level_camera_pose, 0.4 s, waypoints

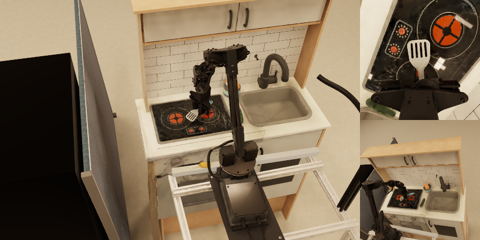R 72 939 935, 0 100 1, -66 0 75, 17. Camera 980, 0 73 69, 100 0 0
R518735484500600501434500575017

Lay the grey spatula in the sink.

R530735487500600500409500541000
